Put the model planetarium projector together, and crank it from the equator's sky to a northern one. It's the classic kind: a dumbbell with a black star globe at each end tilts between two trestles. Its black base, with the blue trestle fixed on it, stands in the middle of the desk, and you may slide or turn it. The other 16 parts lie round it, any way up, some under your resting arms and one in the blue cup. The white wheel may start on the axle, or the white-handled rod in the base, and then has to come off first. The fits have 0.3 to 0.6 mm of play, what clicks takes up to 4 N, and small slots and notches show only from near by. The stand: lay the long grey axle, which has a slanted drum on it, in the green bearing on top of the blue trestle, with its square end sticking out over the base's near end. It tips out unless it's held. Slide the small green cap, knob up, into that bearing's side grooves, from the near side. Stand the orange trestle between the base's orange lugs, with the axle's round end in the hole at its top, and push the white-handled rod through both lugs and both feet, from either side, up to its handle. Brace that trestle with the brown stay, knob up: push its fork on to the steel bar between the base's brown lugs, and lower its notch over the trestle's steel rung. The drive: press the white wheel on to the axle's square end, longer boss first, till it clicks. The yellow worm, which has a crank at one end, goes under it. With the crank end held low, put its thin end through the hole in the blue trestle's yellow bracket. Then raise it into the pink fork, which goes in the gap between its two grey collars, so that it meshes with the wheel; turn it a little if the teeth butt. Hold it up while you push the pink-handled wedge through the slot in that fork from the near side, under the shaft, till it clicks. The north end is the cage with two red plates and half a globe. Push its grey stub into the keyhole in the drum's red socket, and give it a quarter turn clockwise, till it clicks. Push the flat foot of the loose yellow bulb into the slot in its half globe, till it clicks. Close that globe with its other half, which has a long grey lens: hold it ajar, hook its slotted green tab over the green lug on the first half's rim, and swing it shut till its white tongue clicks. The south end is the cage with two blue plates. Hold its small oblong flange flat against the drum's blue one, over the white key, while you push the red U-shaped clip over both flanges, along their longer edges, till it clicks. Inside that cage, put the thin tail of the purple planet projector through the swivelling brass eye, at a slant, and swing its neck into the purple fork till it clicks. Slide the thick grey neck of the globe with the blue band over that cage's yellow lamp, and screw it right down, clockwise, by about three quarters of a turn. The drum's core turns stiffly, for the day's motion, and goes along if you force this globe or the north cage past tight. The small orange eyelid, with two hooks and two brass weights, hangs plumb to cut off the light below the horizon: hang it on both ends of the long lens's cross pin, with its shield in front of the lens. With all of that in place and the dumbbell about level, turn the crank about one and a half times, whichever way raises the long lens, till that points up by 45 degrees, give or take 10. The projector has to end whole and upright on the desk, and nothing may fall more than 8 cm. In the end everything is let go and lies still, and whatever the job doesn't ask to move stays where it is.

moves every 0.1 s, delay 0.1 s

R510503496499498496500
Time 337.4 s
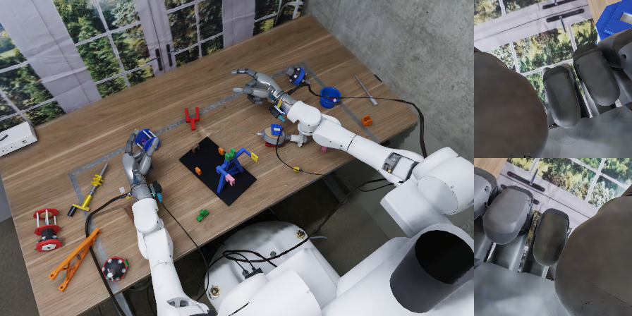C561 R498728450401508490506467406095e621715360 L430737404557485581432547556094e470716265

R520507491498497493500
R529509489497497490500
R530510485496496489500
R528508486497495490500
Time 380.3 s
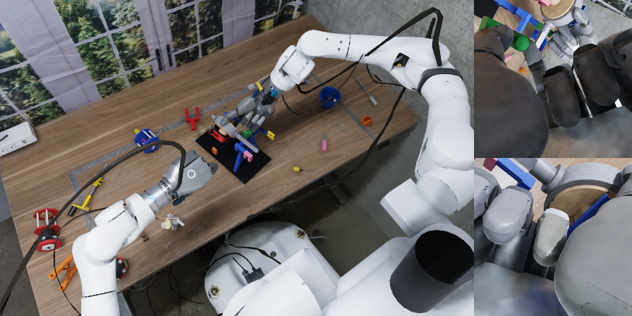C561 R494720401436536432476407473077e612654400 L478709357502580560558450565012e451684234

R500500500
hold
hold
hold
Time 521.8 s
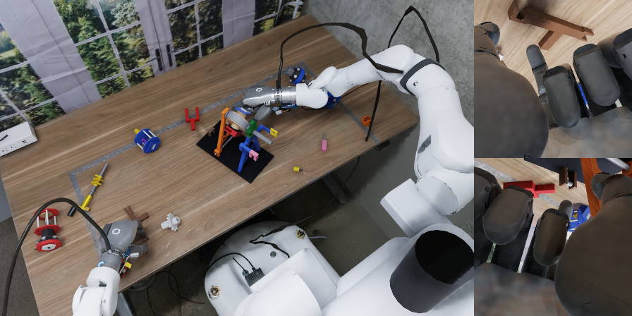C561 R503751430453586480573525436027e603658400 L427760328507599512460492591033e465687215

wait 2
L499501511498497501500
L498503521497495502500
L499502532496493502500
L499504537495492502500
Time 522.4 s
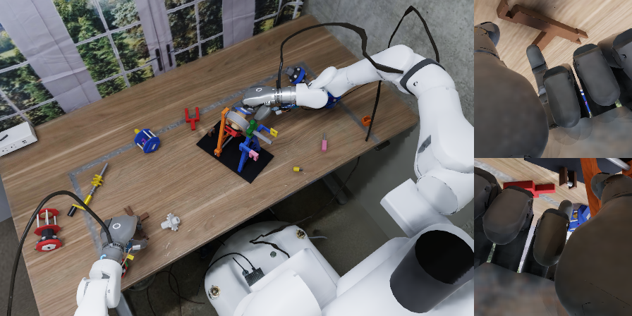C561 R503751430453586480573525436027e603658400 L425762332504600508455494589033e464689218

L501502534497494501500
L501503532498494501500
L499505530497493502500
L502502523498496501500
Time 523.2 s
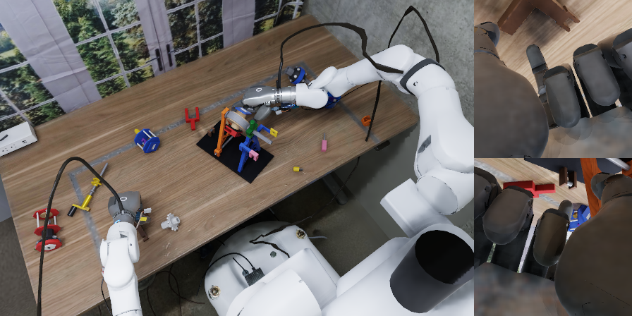C561 R503751430453586480573525436027e603658400 L424766351500600501442499582033e461697230

L500510501
L501509501
L502507501
L501507501
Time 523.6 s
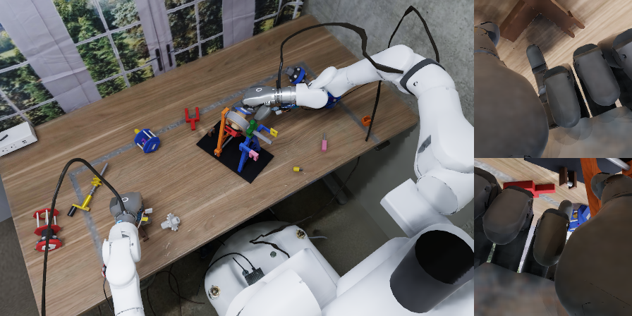C561 R503751430453586480573525436027e603658400 L424770351500600501442499582033e462698231

L501508500
L501507500
L501504500500499500488
L501501500500499500488
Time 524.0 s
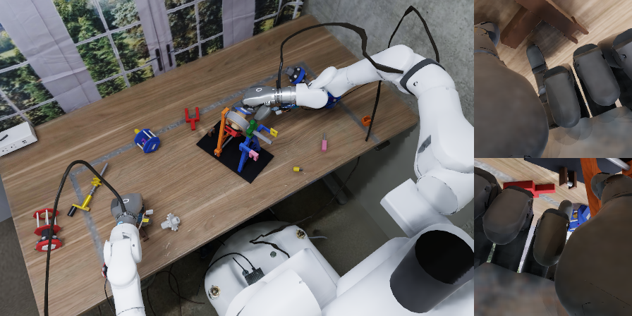C561 R503751430453586480573525436027e603658400 L423772351500600501442499581031e462699232

hold
hold
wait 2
L501503500500500500491
L500505500500500500491
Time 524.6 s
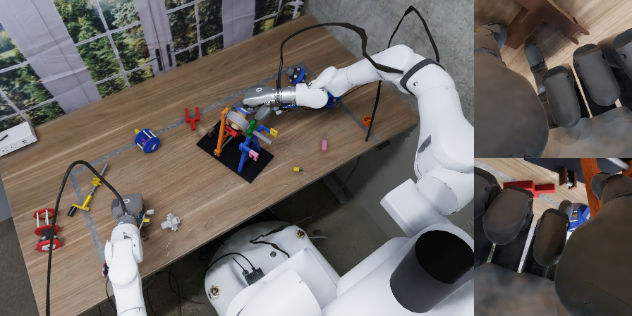C561 R503751430453586480573525436027e603658400 L424772351500600501442499581020e462699232

L500504500500500500484
L500504499499500500487
L501503499499500500489
L501503499499500500489
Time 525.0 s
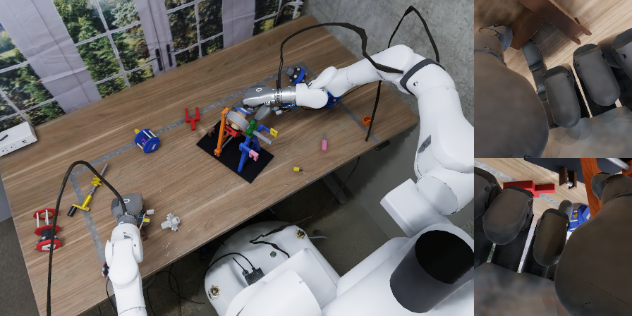C561 R503751430453586480573525436027e603658400 L424772352499600501442499581014e462700232

L501503498499500500489
L501503498
L501503498
L501503498
L501503498
L501503498
L501503499
L501503499
L501503498
L501496498
L501489498
L499476500502499498490
L495465504505499497490
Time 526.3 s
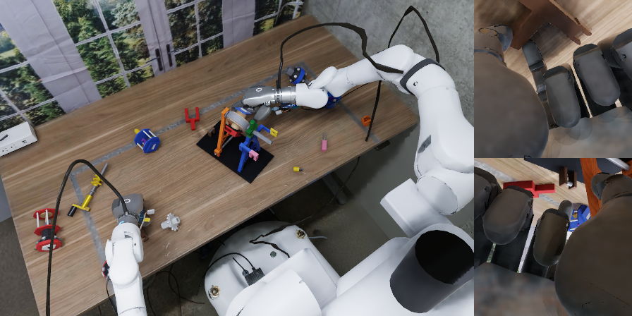C561 R503751430453586480573525436027e603658400 L425771350501600499441501581014e462699231

L491470508509496493490
L492479511512494489490
L494488511513493487490
L495491512513493487490
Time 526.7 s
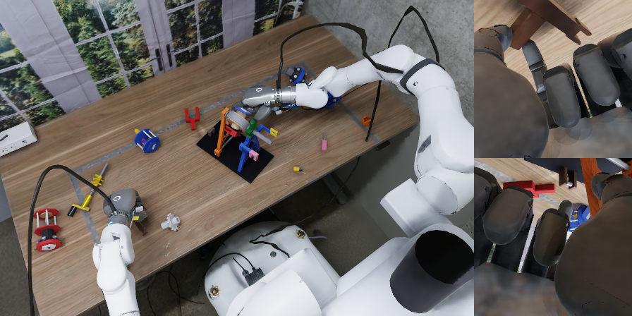C561 R503751430453586480573525436027e603658400 L424762354516598514436499577014e464700231

L495491514513492487490
L496491515513492487490
L498490516512492487490
L498491516512492487490
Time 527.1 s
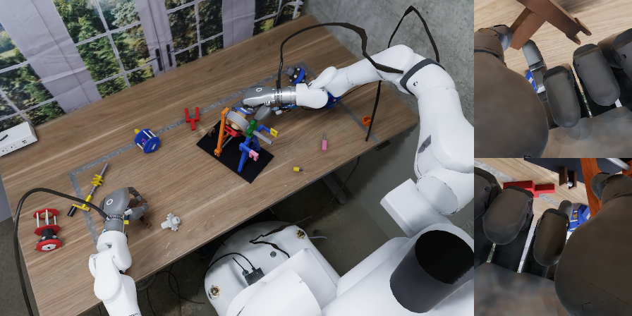C561 R503751430453586480573525436027e603658400 L424760358530591530429501570014e467704233

L499490518512491486490
L500491518511491486490
L501490519510491486490
L502491519509491485490
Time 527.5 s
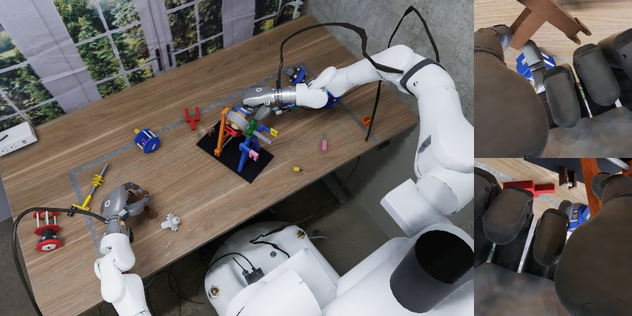C561 R503751430453586480573525436027e603658400 L425757365543577546422507562014e472710236

L504491520509491485490
L505491521509491485490
L506491522508491484490
L507490523507491484490
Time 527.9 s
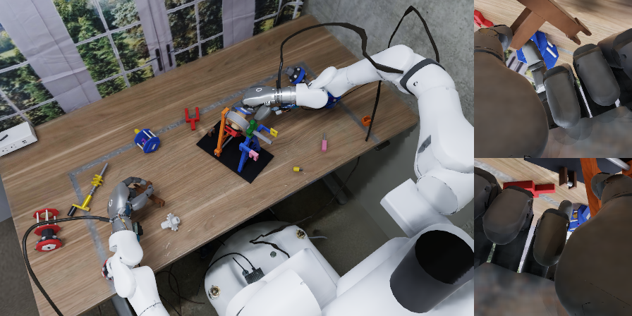C561 R503751430453586480573525436027e603658400 L428755373553558561417521552014e479716242

L509488524507492484490
L510488525507492484490
L510488526505492483490
L512488527504492483490e511508517
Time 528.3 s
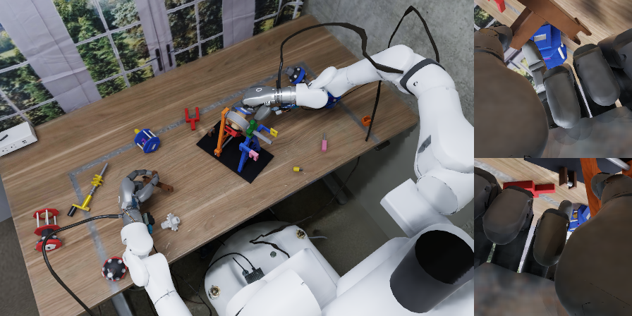C561 R503751430453586480573525436027e603658400 L432754381557543570418536545014e484720247

L513486529503493483490
L515487530502493483490
L516486532502494482490
L518485533501494482490
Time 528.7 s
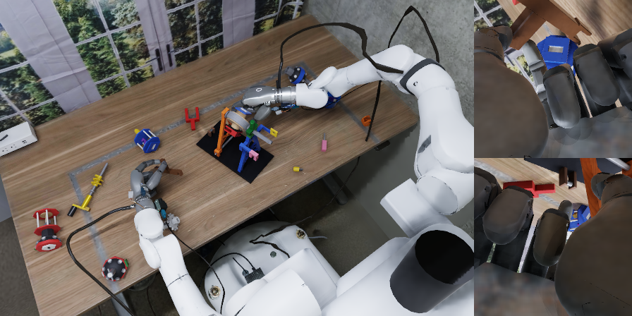C561 R503751430453586480573525436027e603658400 L438751391559526576426556538014e489723255

L517485534500495483490
L519484534499496484490
L511487524500497490490
L512487523499498490490
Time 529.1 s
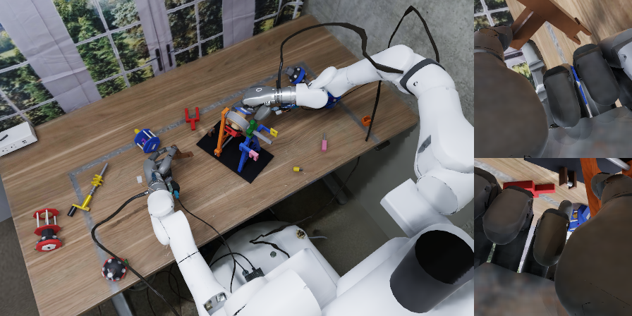C561 R503751430453586480573525436027e603658400 L447749403559514580440573532014e494725267

L514491526497498487490
L514487526498499489490
L514487527498499490490
L515490528496499488490
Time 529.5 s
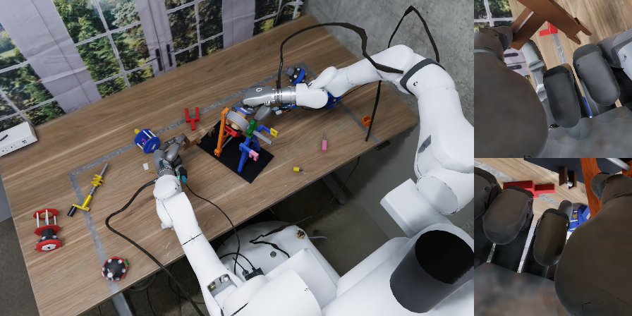C561 R503751430453586480573525436027e603658400 L453747412559508580452583527014e496724278

L517489528497500488490
L516488529497500490490
L516490529495500490490
L516489528496501490490
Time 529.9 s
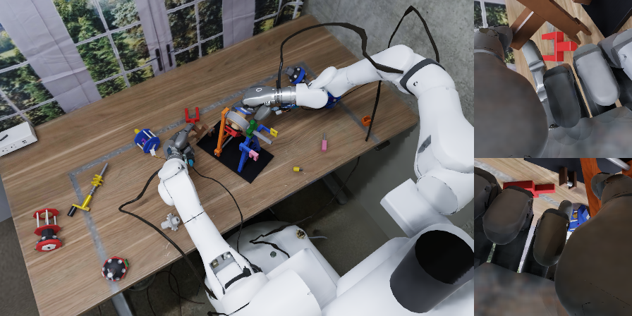C561 R503751430453586480573525436027e603658400 L462745422561504579466592521014e497720290

L509490520498500494490e492490520
L506495515498500496490e492492513
L506500512497501497490
L508498513498501496490
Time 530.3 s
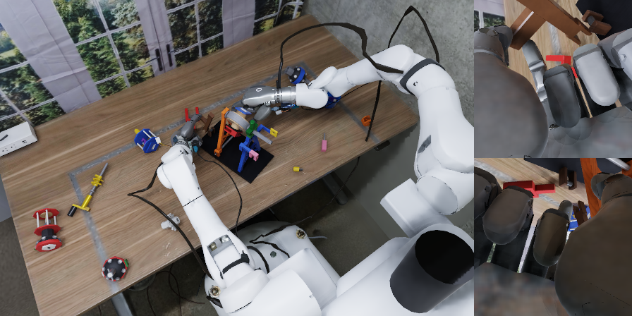C561 R503751430453586480573525436027e603658400 L467743429562502578475595517014e495716299

L506497512499500497490
L502498508
L499501504500500499490
L498504503e491499498
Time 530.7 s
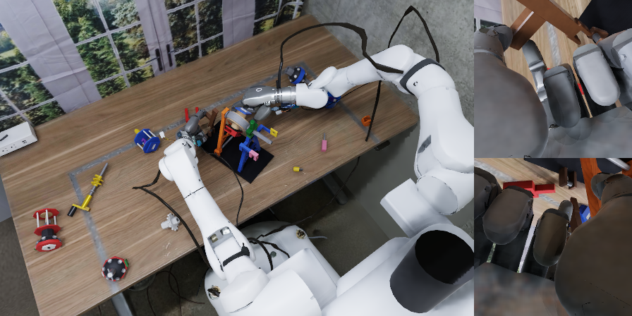C561 R503751430453586480573525436027e603658400 L471744433564501577479597515014e495714302

L497505503e490500497
L497507502499499500490
L498506502
L498502502
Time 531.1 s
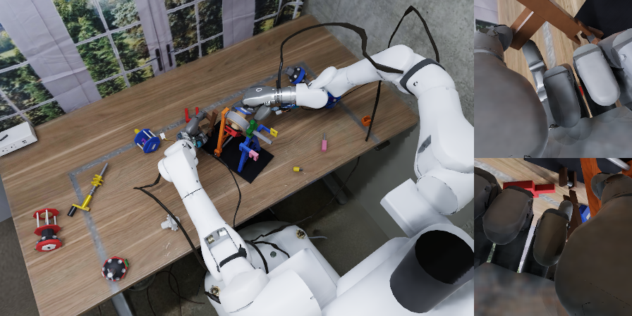C561 R503751430453586480573525436027e603658400 L471747433564501577480597515014e493714302

L497499502
L498497501e495500498
L498497501e495500498
L496499501
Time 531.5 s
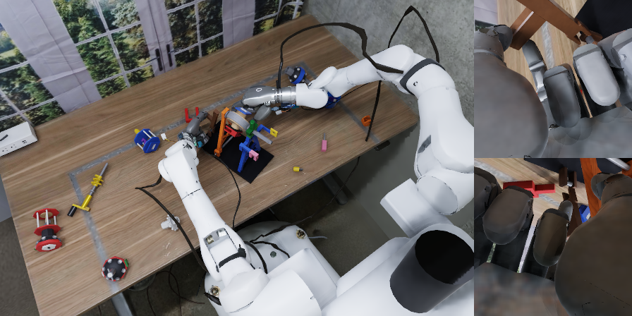C561 R503751430453586480573525436027e603658400 L472747433564501577481597515014e493714302

L496498501
L496498501
L496498501
L496498501
L496498501
L496498501
L497498501
L498499500
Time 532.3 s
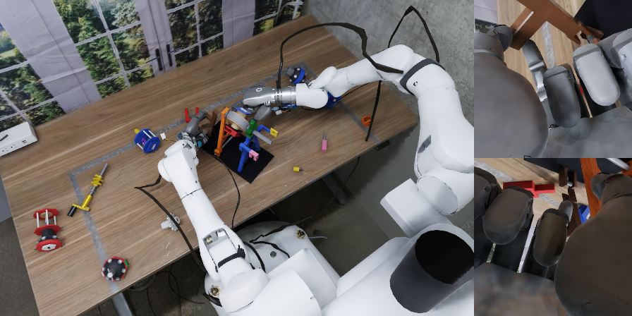C561 R503751430453586480573525436027e603658400 L471747434563501577480597515014e492714301

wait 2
L502500498501500502490
L504500496502500503490
L507502495503500503490
L506503496502500502490
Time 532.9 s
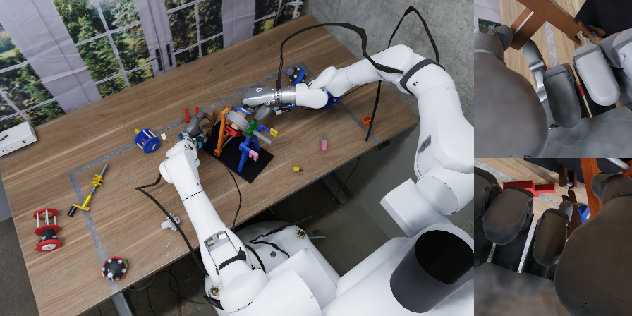C561 R503751430453586480573525436027e603658400 L471746433563501578478596517014e493715300

L504504497
L501503499
L500503501
L500505501e494500497
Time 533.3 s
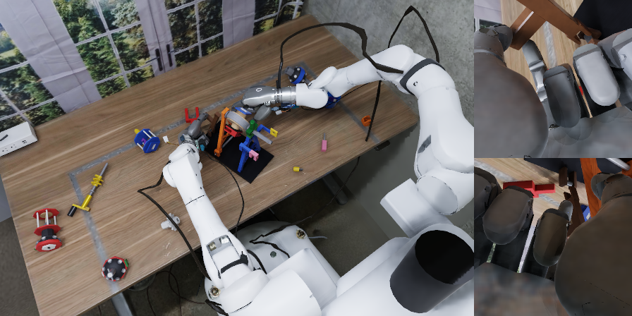C561 R503751430453586480573525436027e603658400 L472748432563501578476595518014e494716298

L501503500e494500497
L499502499
hold
hold
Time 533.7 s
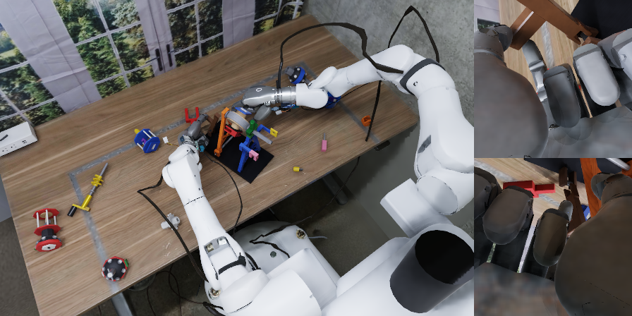C561 R503751430453586480573525436027e603658400 L472748432563501578476595518014e492716297

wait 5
L501500501
hold
L500501501
hold
L500502500
L500502500
L500503500
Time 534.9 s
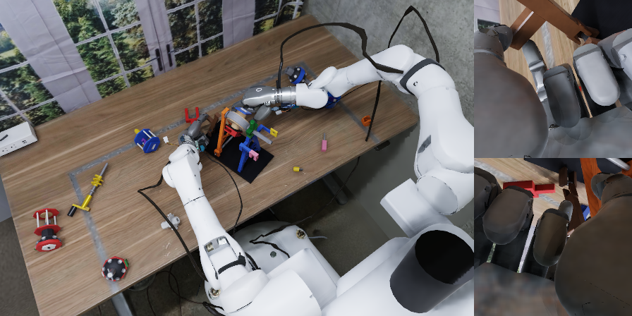C561 R503751430453586480573525436027e603658400 L472749433563501578476595518014e492716297

L500503500
L500503500
L499503500
L499505501
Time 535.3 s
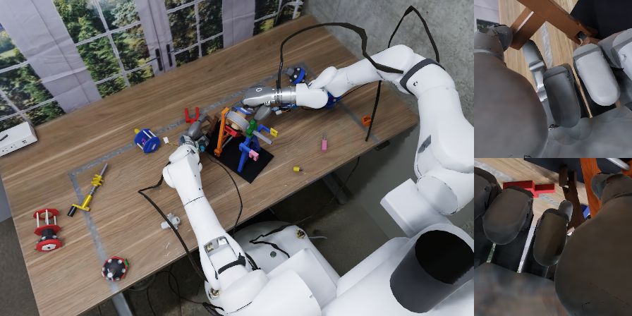C561 R503751430453586480573525436027e603658400 L472749433563501578477595518014e492716297

L499507501
L499508501
L498507501
L499505501
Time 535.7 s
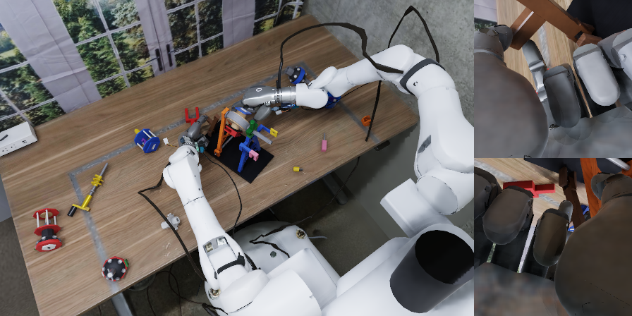C561 R503751430453586480573525436027e603658400 L471752433563501578477595518014e492716297

L499504500
L499503500
L499503500
hold
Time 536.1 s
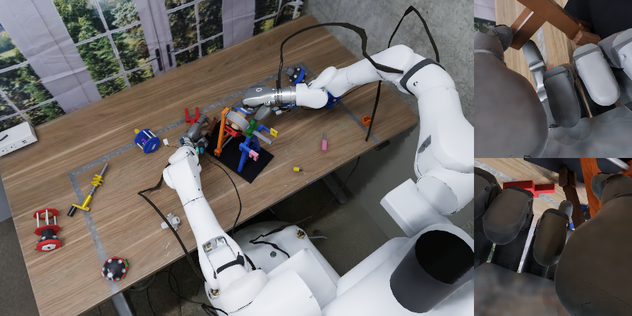C561 R503751430453586480573525436027e603658400 L471753433563501578477595518014e491716297

hold
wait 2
L501500499502500503490
L503499498504500506490
L504499496505500507490
